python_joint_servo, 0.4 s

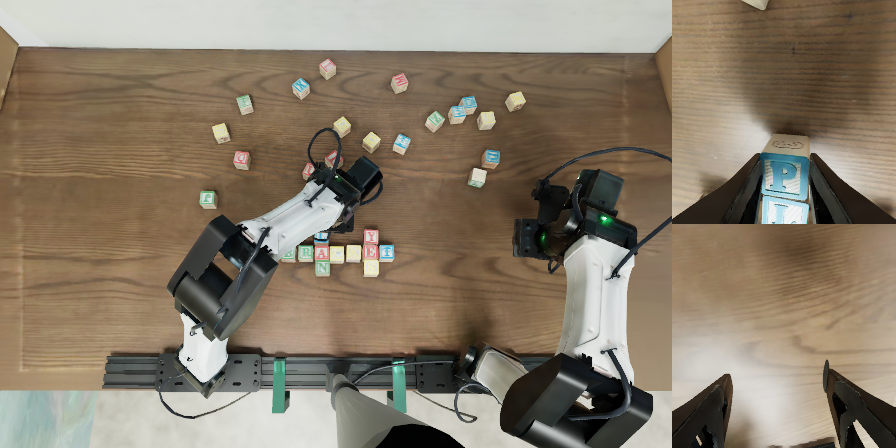R joints -26 76 55 -56 -1 -20, 242 -364 127, 22 -10 -97, -9 -99 9, 60. L joints -41 115 77 -50 -13 -40, 310 36 32, 18 15 -97, 1 -99 -15, 31. Camera 29 18 909, 30 -1 -95, 1 -100 1
right.servo_j([-0.451, 1.321, 0.968, -0.969, -0.010, -0.356])
right.gripper.move(0.060)
left.servo_j([-0.713, 2.003, 1.350, -0.874, -0.223, -0.695])
left.gripper.move(0.031)

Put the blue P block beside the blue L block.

left.servo_j([-0.714, 2.003, 1.359, -0.874, -0.216, -0.691])
left.gripper.move(0.018)
